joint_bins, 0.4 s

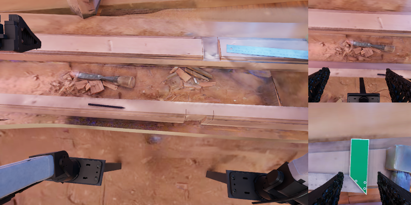R joints -25 129 135 -79 -4 -19, 456 -505 181, 30 -5 -95, -10 -99 2, 56. L joints 13 78 99 -85 7 10, 274 352 308, 46 -2 -89, 0 -100 2, 94. Camera 46 12 569, 36 7 -93, 8 -100 -4

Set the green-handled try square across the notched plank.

130 149 142 120 134 131 151 128 128 128 128 128 128 255
